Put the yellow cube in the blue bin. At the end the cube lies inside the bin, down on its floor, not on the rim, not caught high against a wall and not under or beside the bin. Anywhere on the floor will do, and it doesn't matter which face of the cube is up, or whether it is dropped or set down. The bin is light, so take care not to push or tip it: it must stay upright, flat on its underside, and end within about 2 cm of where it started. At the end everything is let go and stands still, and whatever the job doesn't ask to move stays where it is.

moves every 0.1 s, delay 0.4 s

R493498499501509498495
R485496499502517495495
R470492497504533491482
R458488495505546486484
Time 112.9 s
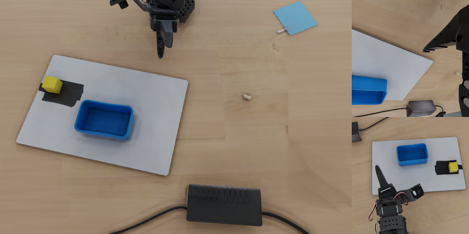C572 R495601315491583444486554583114

R452489494505549484474
R450491493503548484482
R449494493502546485473
R449496493502543486481
R450501494502541486475
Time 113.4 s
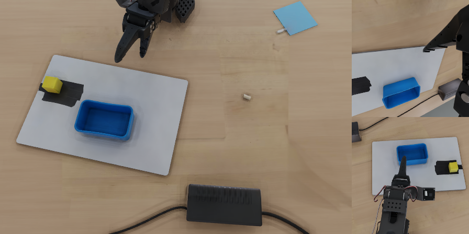C572 R482597314479588457540548578094

R451504494502539486484
R458507495502532489491
R462509495501528491500
R476509498502517494500
R485506499501510496500
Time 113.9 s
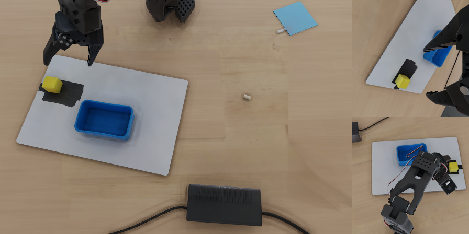C572 R455595309477595478594527520056

R493503501501505498500
R498502502
R500501502
R500501502
R500502502
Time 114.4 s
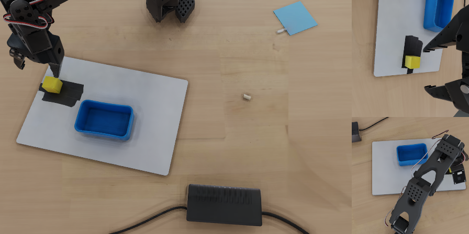C572 R442598306482598487598515485051

R500502502
R500501502
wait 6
R500504500
R500507499
R499514498
R499520498
R499520498501499499500
R499518498
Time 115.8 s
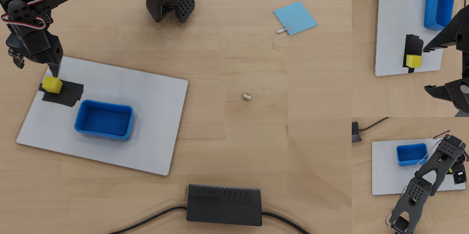C572 R441598307483598487598515484051

R499512498
R499507498
R498503498500500501460
R498502500500501500460
R498500500499500501461
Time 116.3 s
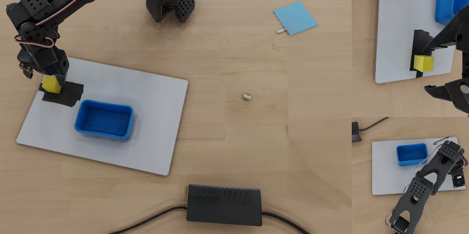C572 R440607306484598488598514484051

R499499499500500501476
R499499499500500500476
R499499499500500501476
hold
hold
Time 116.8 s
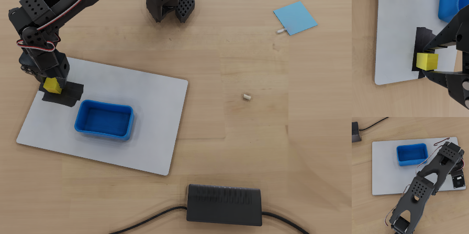C572 R440609306484598488598514484025

R502493498
R505487497499501500490
R515477490
R524469484498499500490
R533475477498495499490
R538483475499493498490
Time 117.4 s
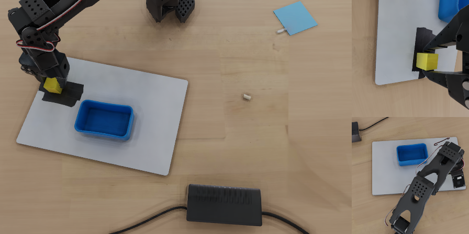C572 R440608306485598489598513483025

R541490473499491498490
R541494473498491499490
R537498477499492498490
R531501481500493498490
R521501487500495499490
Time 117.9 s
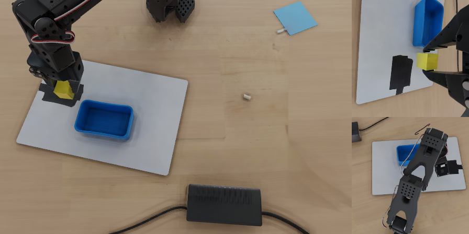C572 R454597297487598485599511487025

R514502491500497499490
R508501495
R505500498
R503499499
R503500499
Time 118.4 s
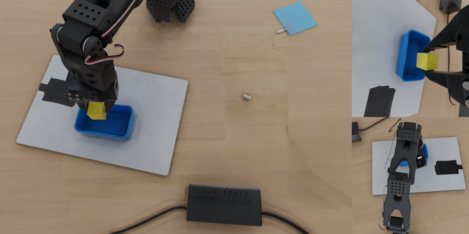C572 R468596288490598482600509498025

R503500498
R503500498
R502500499
hold
hold
hold
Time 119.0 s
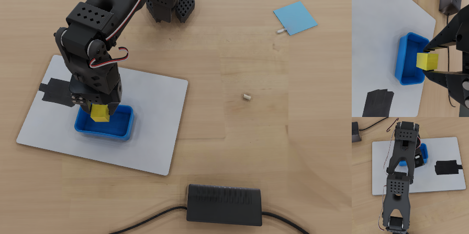C572 R469597287491598482600509498025

hold
R500503500500501500490
R500507501500502500490
R499515500499505499490
R499522500500508499490
R500521500500507499490
R500520501500506499490
R500515501501504499490
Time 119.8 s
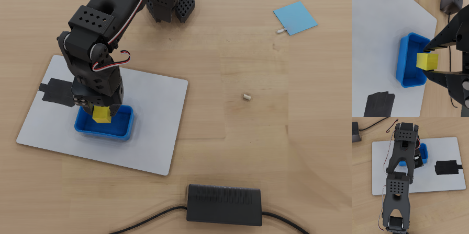C572 R470598287491598483600509497025

R500510501
R501505500500500500514
R502503499500500500512
R501495500500500500510
R501489501
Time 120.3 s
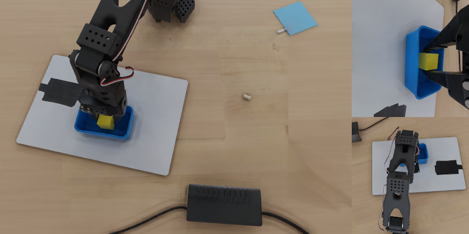C572 R469607287491598483599506486025

R502477504
R501464504
R503466508
R506474512
R506486513
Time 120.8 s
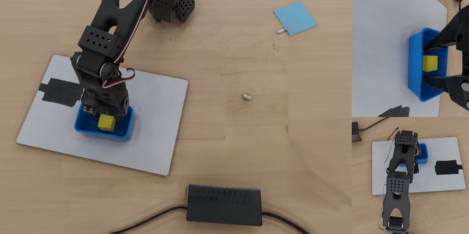C572 R470606288492599486599506486035

R504494510
R502497505
R500499502
hold
hold
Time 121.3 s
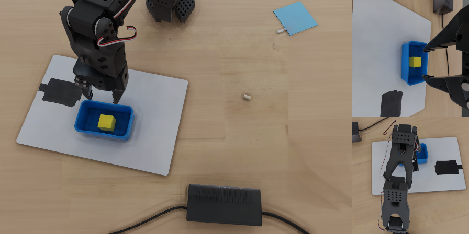C572 R472593292491598483599506485035

hold
hold
hold
hold
hold
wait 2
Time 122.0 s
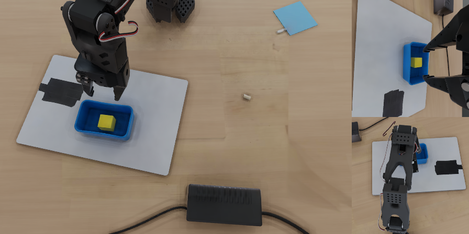C572 R473592293491598483599506485035

hold
hold
hold
hold
hold
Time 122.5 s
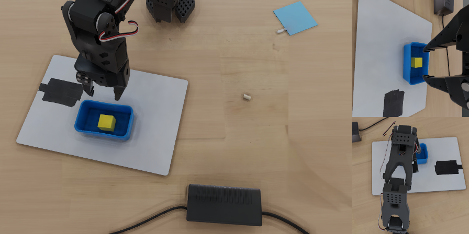C572 R473592293491598483599506485035

done
